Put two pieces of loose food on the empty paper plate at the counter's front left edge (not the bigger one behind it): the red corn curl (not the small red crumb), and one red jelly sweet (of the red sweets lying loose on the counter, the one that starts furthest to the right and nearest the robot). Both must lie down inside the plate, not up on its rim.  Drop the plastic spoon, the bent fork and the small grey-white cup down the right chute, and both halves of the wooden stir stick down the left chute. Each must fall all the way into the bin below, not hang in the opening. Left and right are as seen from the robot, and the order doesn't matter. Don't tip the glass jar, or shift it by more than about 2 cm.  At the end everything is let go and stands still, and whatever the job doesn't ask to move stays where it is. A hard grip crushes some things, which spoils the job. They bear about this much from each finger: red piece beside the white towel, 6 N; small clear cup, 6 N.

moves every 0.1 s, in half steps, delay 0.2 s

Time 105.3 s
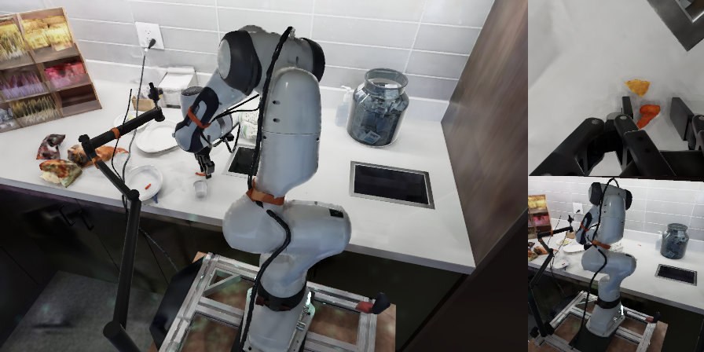C545 R446721471500600500554500416041e505578405

hold
R500498498500502500488
R500498498500502500488
R500498498500500500491
hold
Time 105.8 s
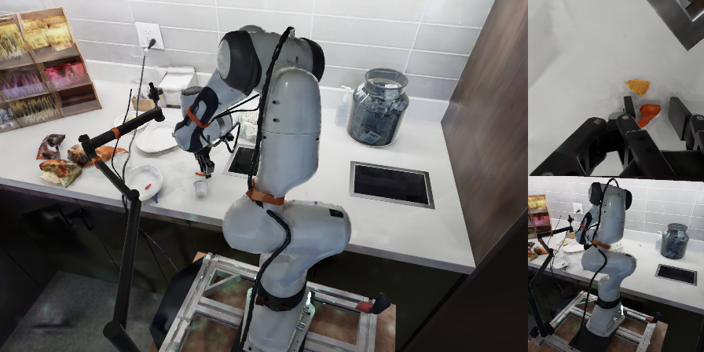C545 R446721471500600500554500416033e504578405

hold
hold
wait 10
R500498498500500500490
R500500498500500500490
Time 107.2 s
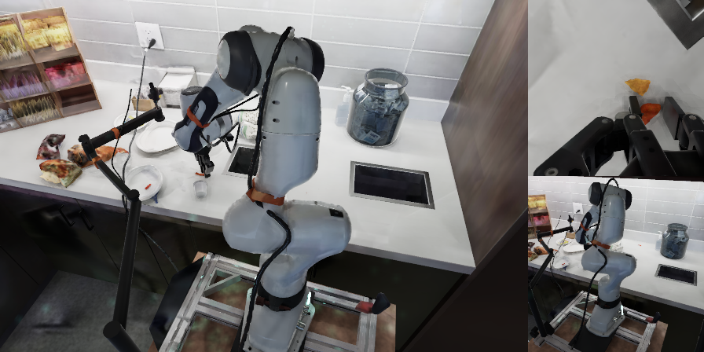C545 R446720471500600500554500416028e504578405

R502500498500500500493
hold
hold
hold
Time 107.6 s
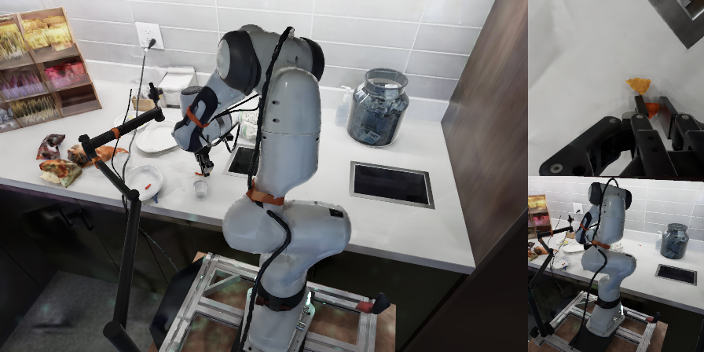C545 R446720472499600500554500416018e504578405

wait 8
R498484500501500504500
R498466500505500509500
R498450502506500511500
R498440502510500514500
R498454500508500511500
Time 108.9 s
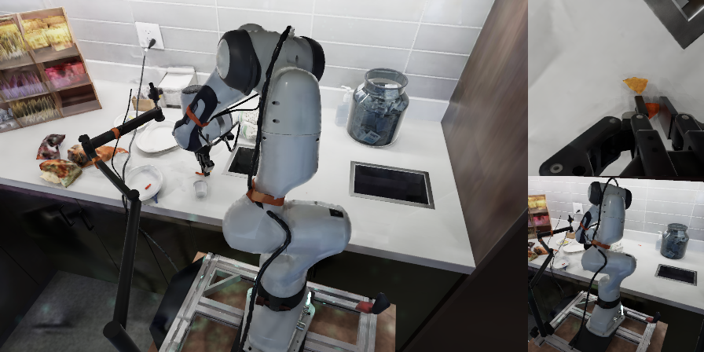C545 R446718471499600500554501416018e505576404

R498472498507500509500
R496488497503500507500
R492498499501500506500
R490500500501500506500
